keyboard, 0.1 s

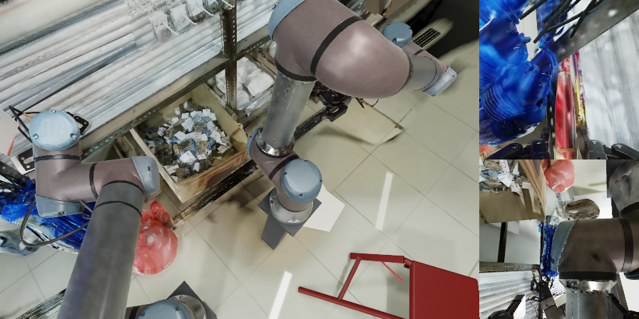R 200 662 532, -89 17 -43, 44 0 -90, 87. L -490 664 355, -50 83 25, -50 -51 71, 35. Camera 1160, 0 88 47, 100 0 0

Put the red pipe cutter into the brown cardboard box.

L> a1 f1 x1
